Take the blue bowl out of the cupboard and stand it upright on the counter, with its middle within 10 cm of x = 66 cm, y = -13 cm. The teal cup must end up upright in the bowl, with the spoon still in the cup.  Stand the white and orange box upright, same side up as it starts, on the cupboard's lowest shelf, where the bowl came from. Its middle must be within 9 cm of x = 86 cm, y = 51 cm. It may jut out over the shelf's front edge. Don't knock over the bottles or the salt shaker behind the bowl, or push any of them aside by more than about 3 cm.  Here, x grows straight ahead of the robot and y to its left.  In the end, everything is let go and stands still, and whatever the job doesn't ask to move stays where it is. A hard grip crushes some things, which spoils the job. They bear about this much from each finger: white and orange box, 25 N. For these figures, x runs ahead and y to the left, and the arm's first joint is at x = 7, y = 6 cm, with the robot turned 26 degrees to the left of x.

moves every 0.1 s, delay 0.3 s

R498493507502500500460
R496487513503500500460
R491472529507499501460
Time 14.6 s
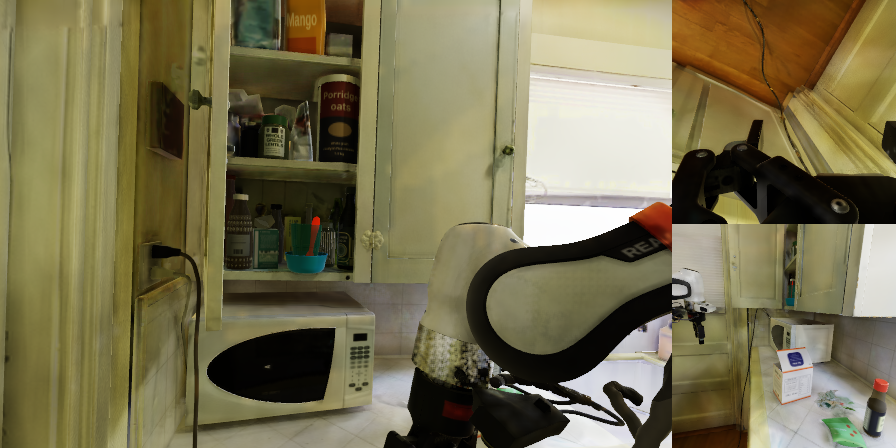C501 R525588341483598492421481442084e631485282

R488459543510499501460
R485446556513499502460
R483439563514499501465
R482436567515499501474
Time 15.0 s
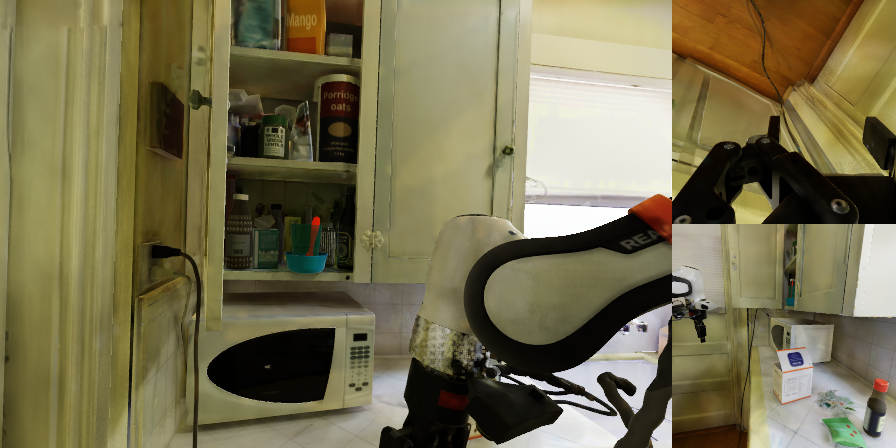C501 R523584344481598496422483441056e631485281

R481435568515498501484
R481436569515497501493
R480436570515496500500
R479438571515496500500
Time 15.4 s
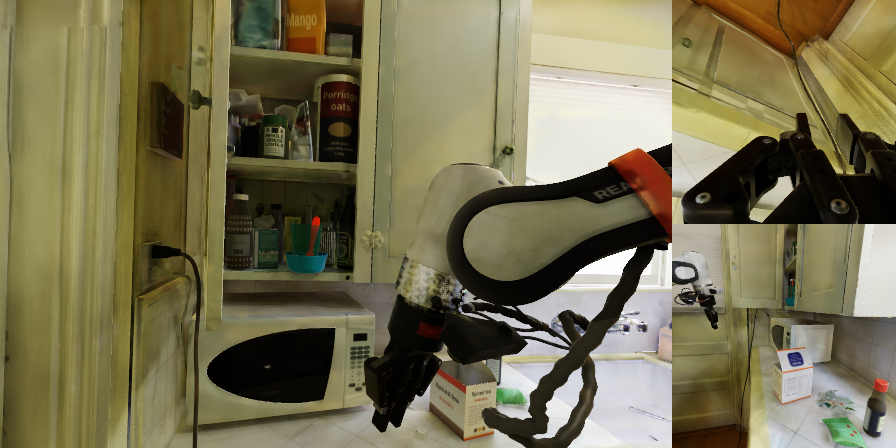C501 R518567361477597512422489438019e628484282

R476439573515496501500
R473442575515495501500
R470444578515495502500
R466447581515494503500
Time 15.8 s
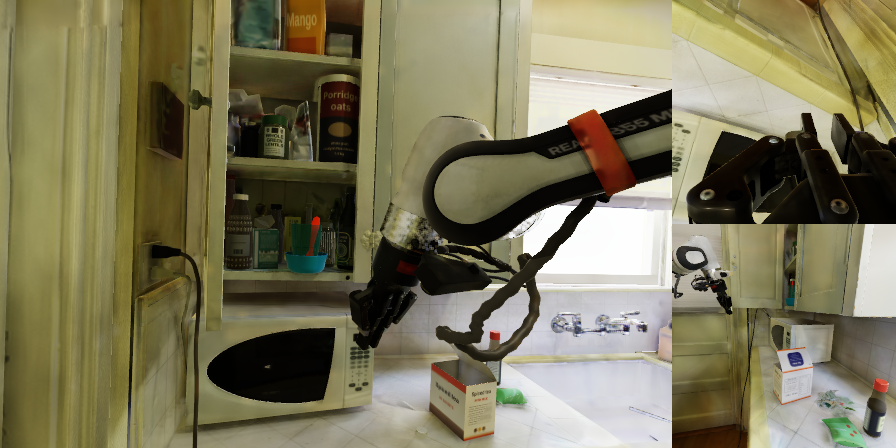C501 R512547380474593527424497435016e622483286

R463450583515494503500
R459454585515494503500
R456456587515494503500
R453461588515494504500
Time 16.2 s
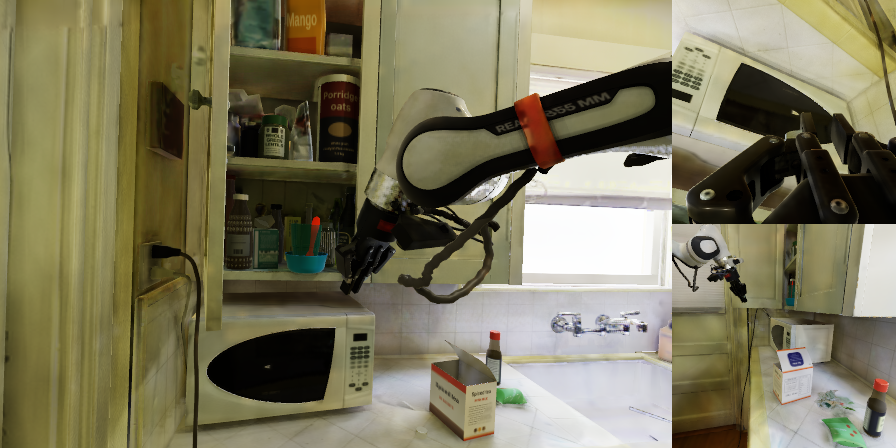C501 R505531400470587539426505433016e614482295

R451464589515494504500
R452470585514494503500
R453474581512494503500
R460480567510495503500
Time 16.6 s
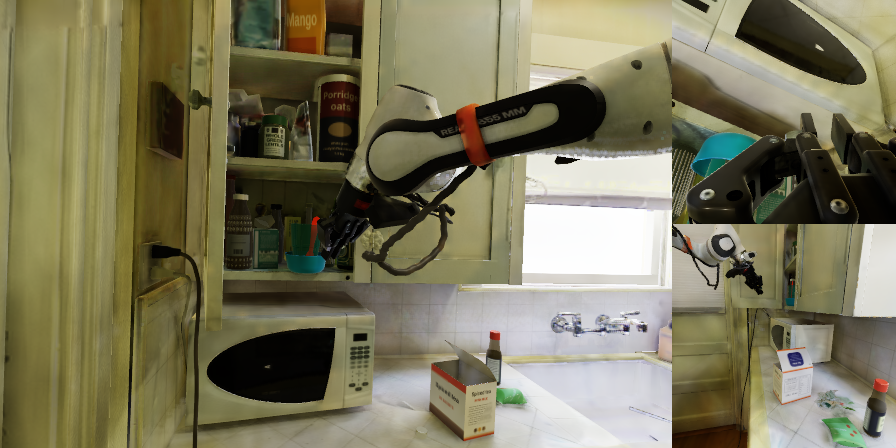C501 R495519423465580549429512430016e604483310

R467483555508496502500
R479487537506497501500
R488489523505498501500
R494490512504498500500
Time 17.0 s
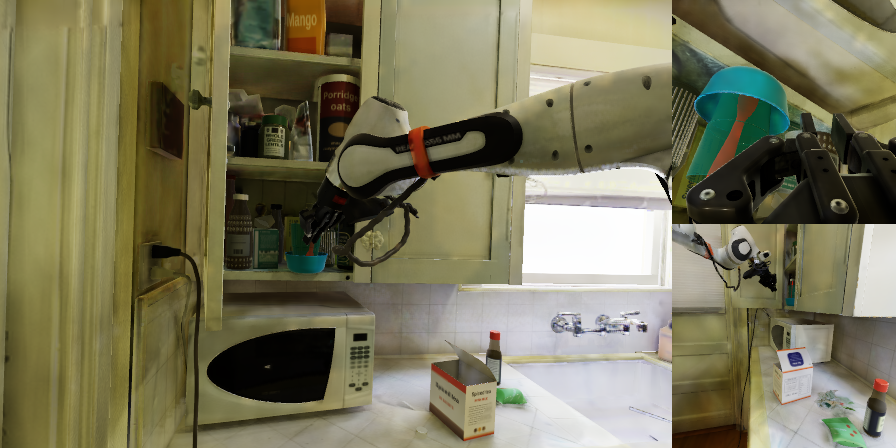C501 R483513442460574555432516429016e594488325

R498491507503499500500
R499492504503499499500
R499495504503499499500
R499497503
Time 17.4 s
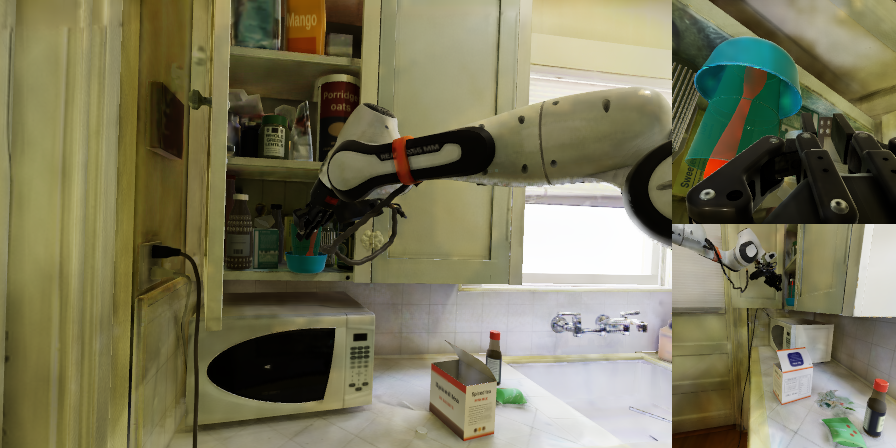C501 R479512449459572556433517428016e590492331

R499500502
hold
hold
hold
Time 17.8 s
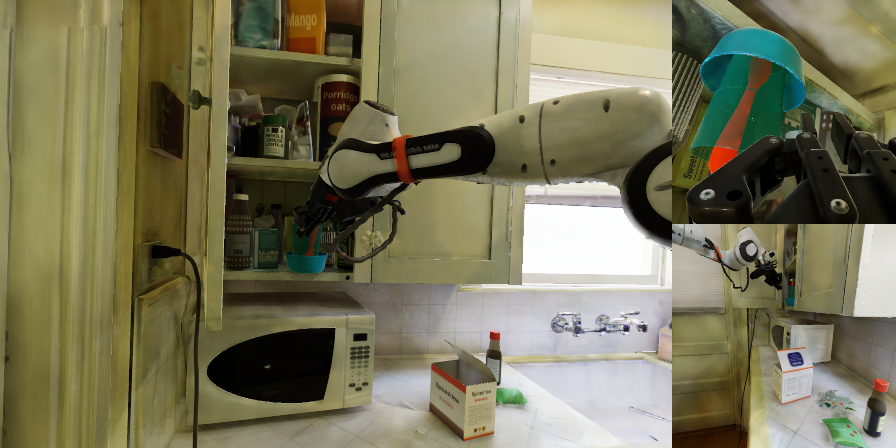C501 R479510450459571557433519428016e590492332

hold
hold
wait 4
R496507507
R492514514
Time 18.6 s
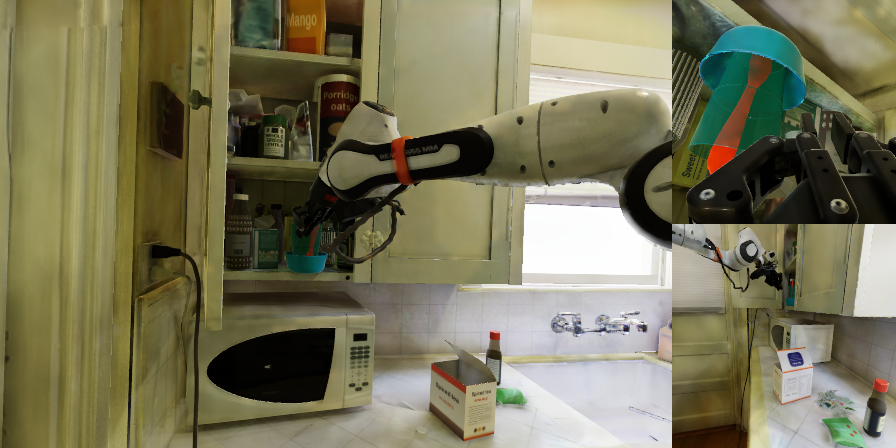C501 R479510450459571557433519428016e589492332

R485523524
R480530532
R478532534
R477530532
R481523526
R484515520
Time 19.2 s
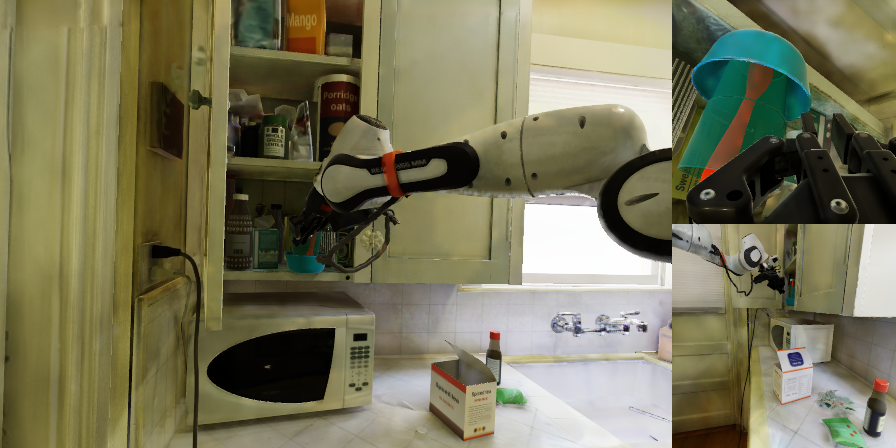C501 R476517455459571557434519428016e586496336

R490505513
R495499508
R498496504
R500496503
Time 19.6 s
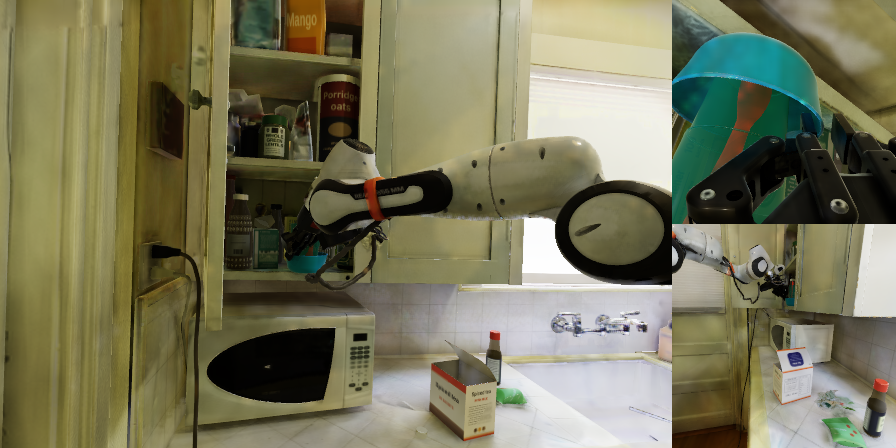C501 R471526462459571557434519428016e581502343

R501497502500501500484
R501498502500501500484
R501500501500500499488
R501501500499500499495
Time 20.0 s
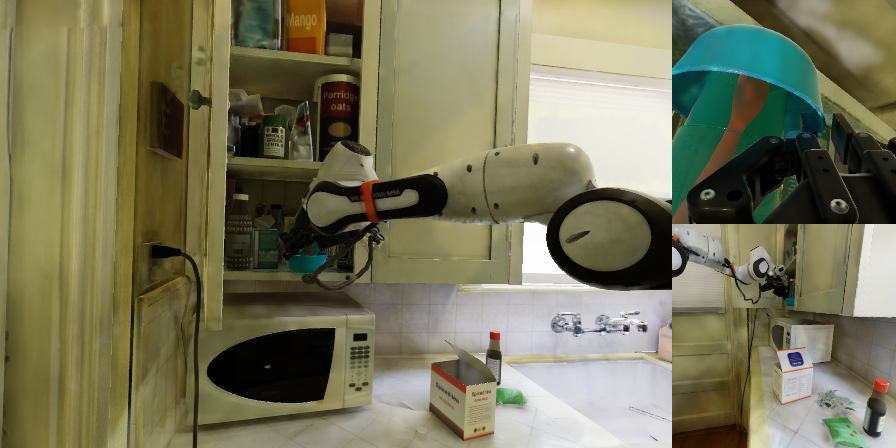C501 R470525463458570557434519428014e580503344

hold
hold
hold
R501501499
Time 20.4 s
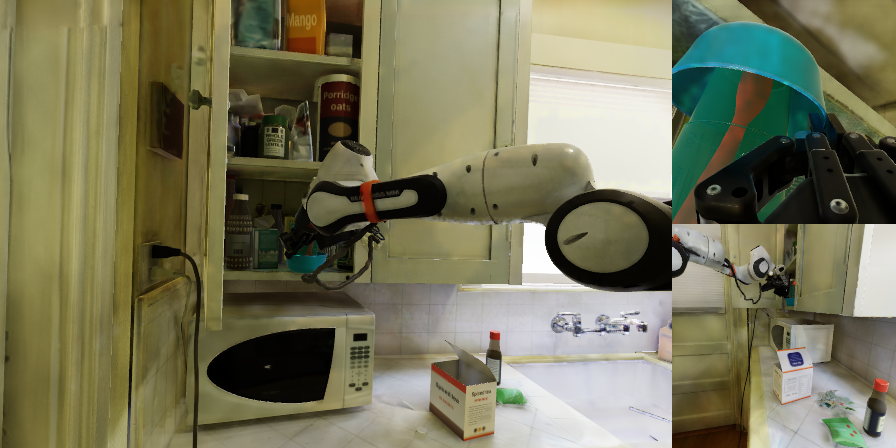C501 R470525464458570558433519428005e580504344

R501501499
hold
hold
hold
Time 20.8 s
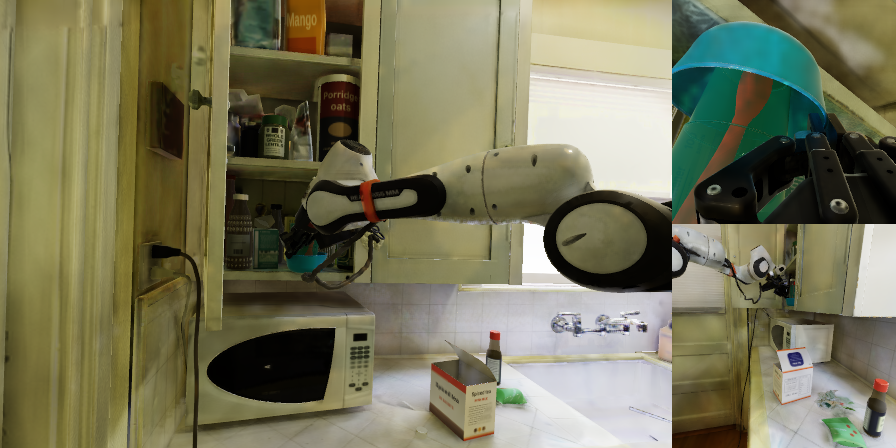C501 R470525464459571557433520428005e580504345

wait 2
R501497498
R502493496
R502489494
R503485492
R502486493
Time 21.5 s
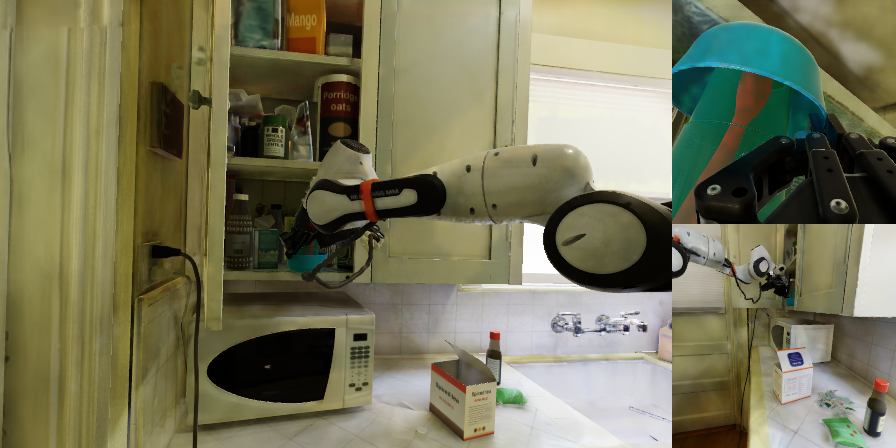C501 R470525464459571557434520428005e580504345

R502488493
R503491494
R503492494
R503493495
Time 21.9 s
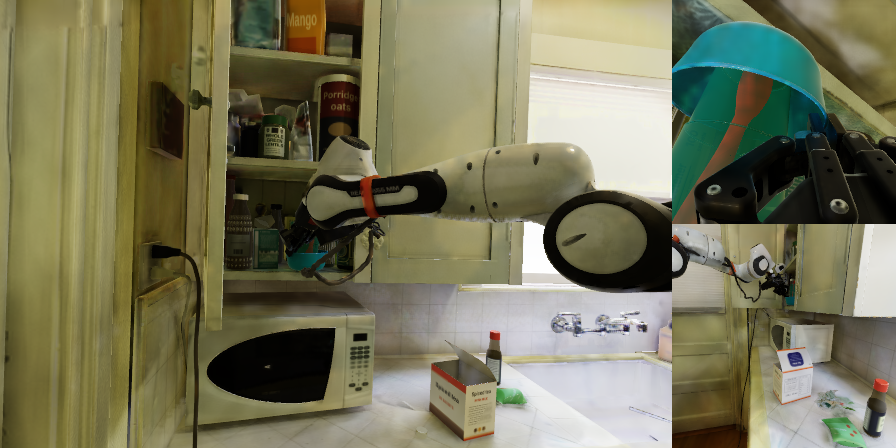C501 R470523463459571557434520428005e580504344

R503493495
R503494495
R503496495
R502499496
R501502497
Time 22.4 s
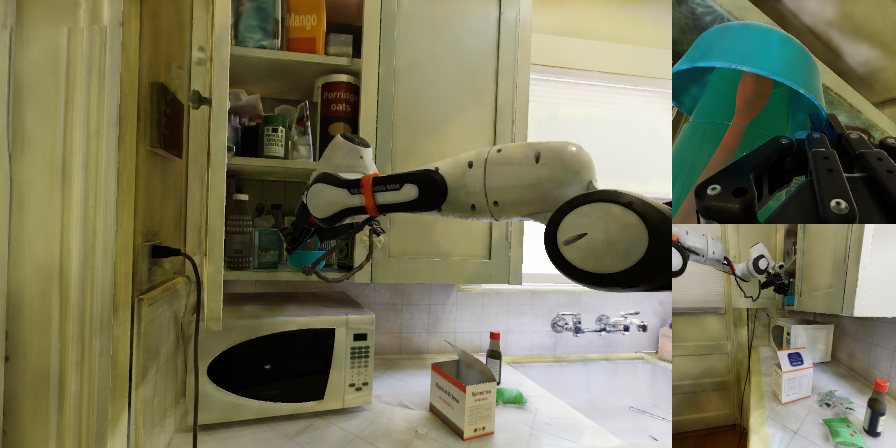C501 R470522463459571557433520428005e580504344

R501504498
R501503499
hold
hold
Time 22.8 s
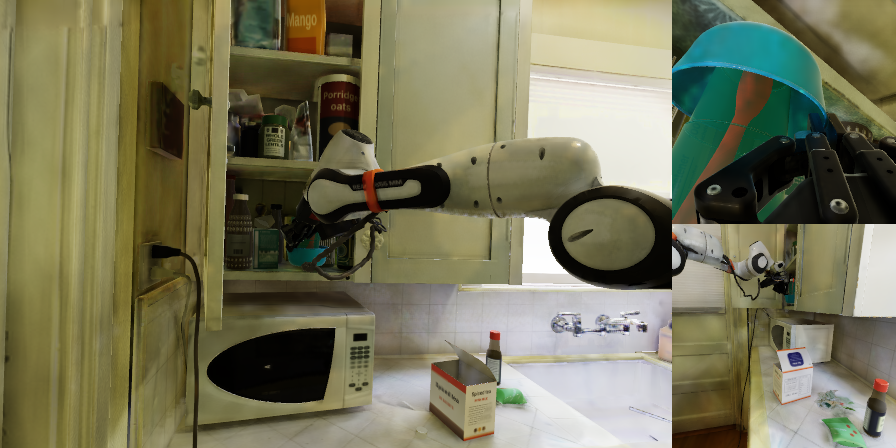C501 R470521462459571557433520428005e580503343

hold
R500499502
hold
hold
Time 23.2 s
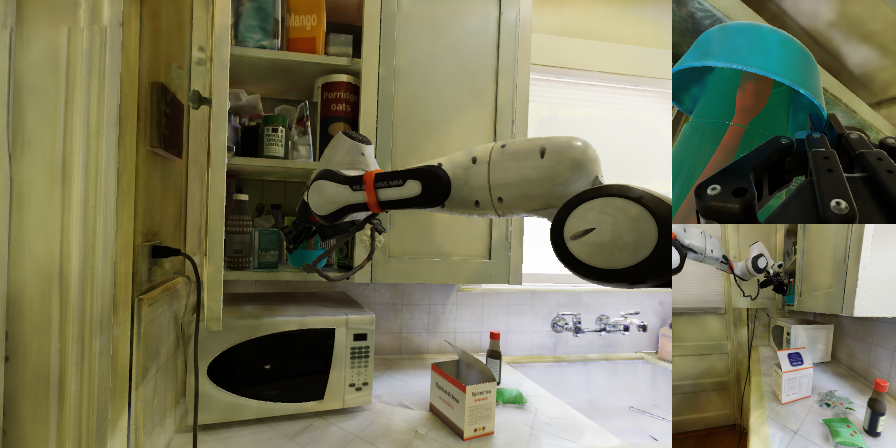C501 R471522461459572557434519428005e580503343

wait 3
R501498493
R504497485501501501496
R511494468
R517492453500502501496
R529491438499504502496
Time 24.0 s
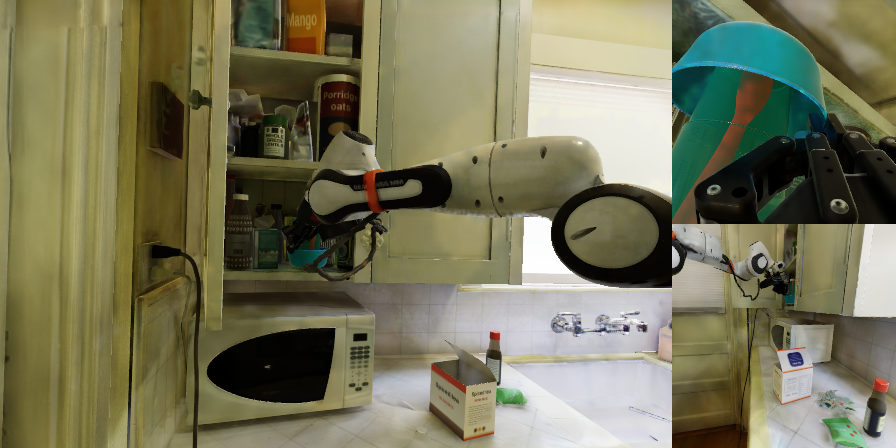C501 R471521461459571557434519428005e581502342

R540490428499505502496
R560492431499507501496
R576495437499508501496
R592499454500509501496
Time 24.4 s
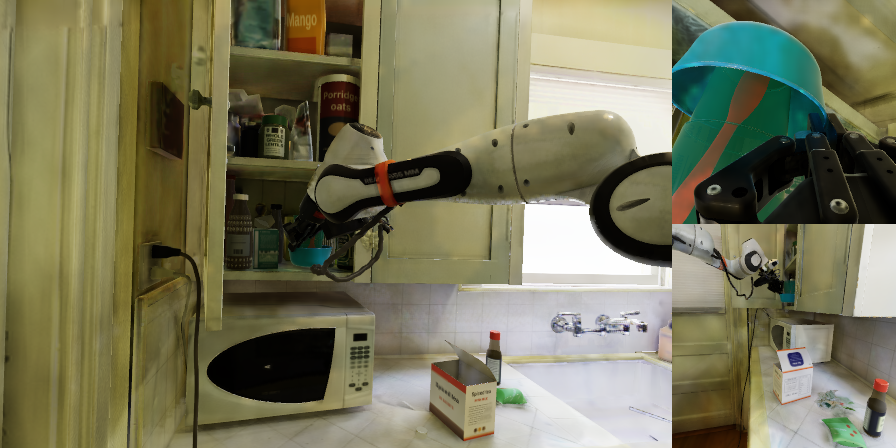C501 R474519451458570557434519428005e587494334

R602502470500510501496
R606504481500510502496
R604504486500509501496
R600507487501509501496
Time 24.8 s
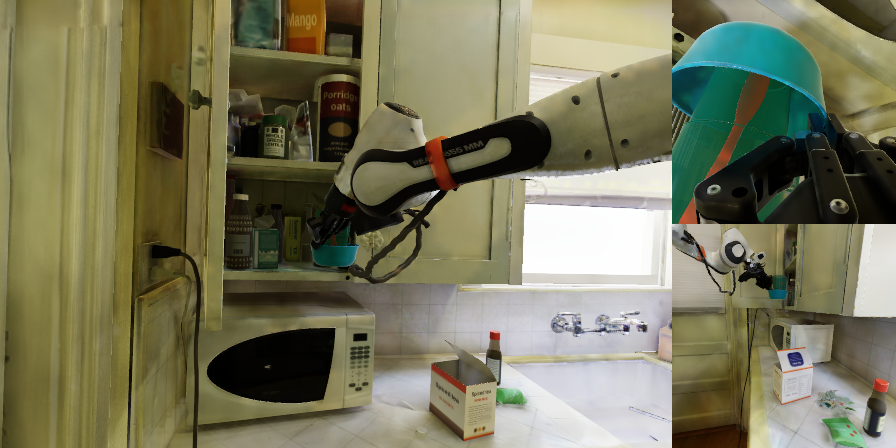C501 R492516435461571559430519431005e602484315

R596508487501509501496
R592514487502511502496
R589519488502512502496
R586526488502514501496
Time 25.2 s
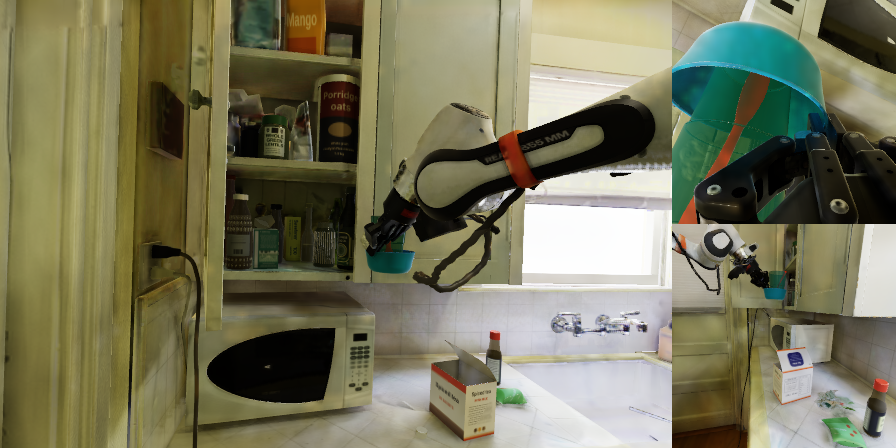C501 R524518432468572562423518439005e616481299

R584530489502515501496
R581536490503517500496
R579539492504519500496
R575544492504521500496
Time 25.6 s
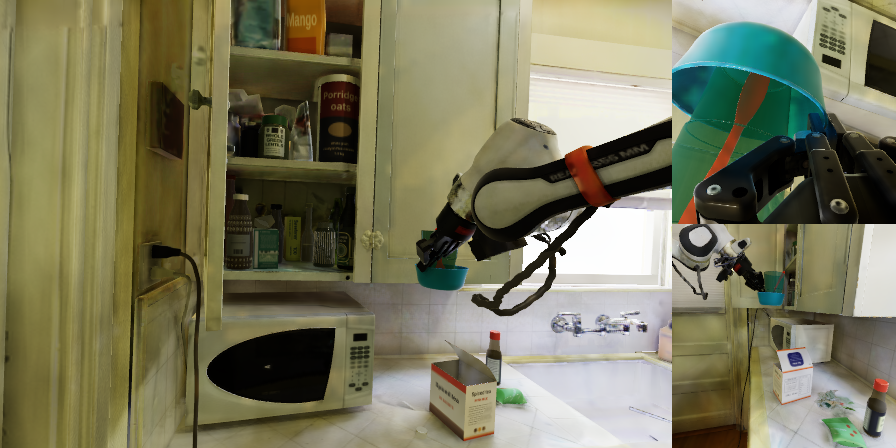C501 R551526429476572565415517449005e624483285

R572547493504523500496
R569548493504523500496
R568548494504524500496
R567548498504522499496
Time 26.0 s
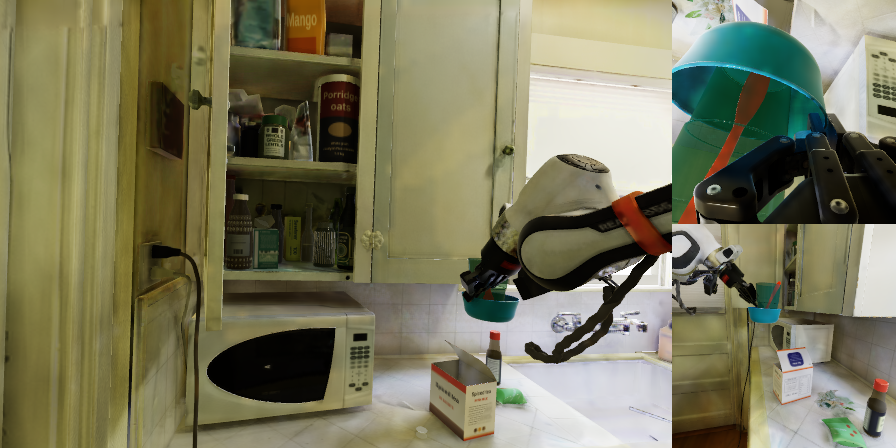C501 R576542426488573568408517466005e625486274

R566549502504520499496
R562551512503514499496
R558554522503510500496
R549555536502502501496
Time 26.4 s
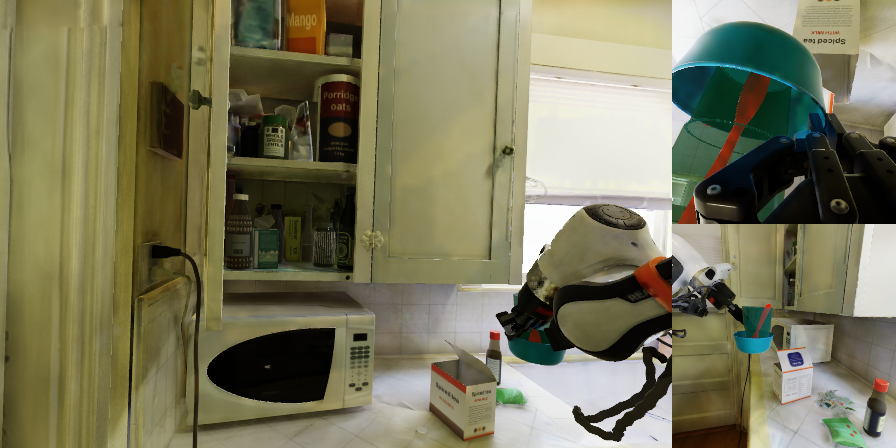C501 R598561422504572569402518487005e616488270

R541557547501497502496
R532556557500491502496
R526556565500486502496
R521552570500484502496
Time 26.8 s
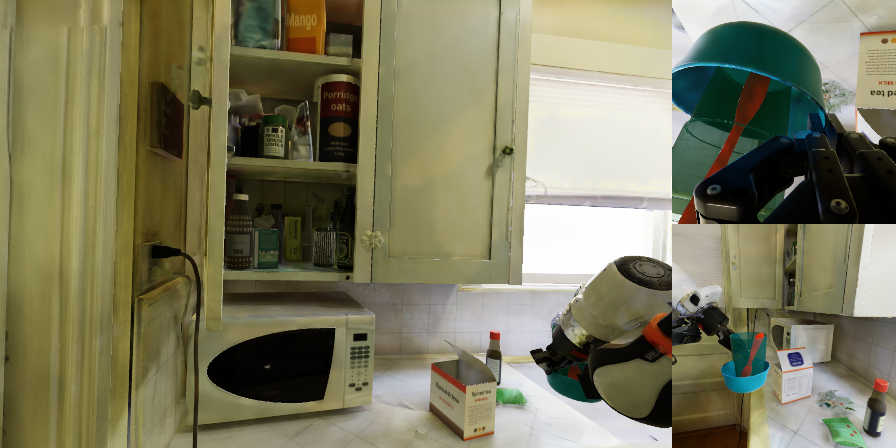C501 R618577423513570570402520498005e607485281

R518551573501484503496
R509549570502487503496
R501546566502489503496
R496542556502493503496
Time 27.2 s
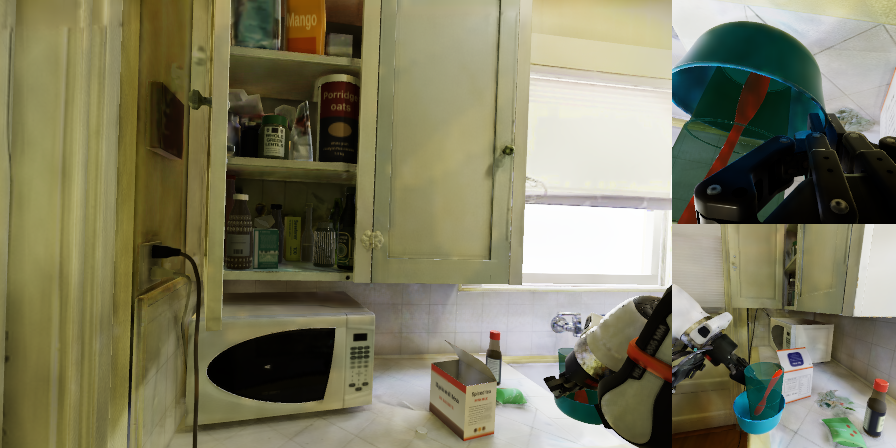C501 R629594432507571570403520489005e612482309

R493537547502495502496
R492529537503497501496
R493522530503498501496
R494513525503498501496
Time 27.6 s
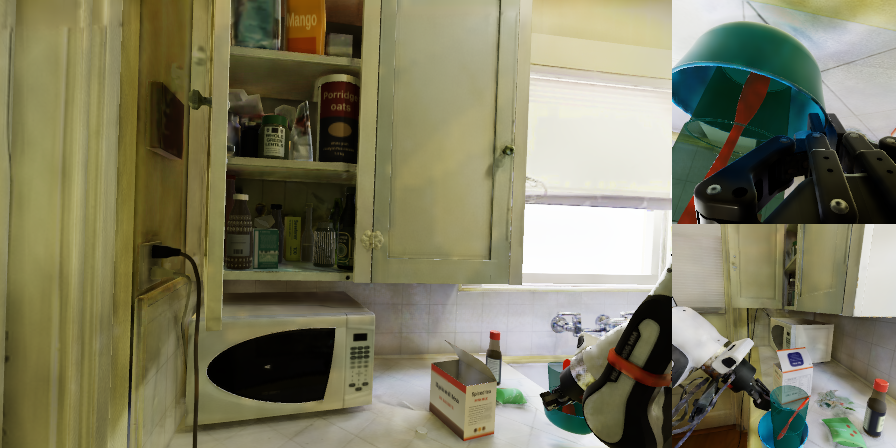C501 R631607444500572569404518481005e626487331

R496506522
R498501520
R498499519
R497498519
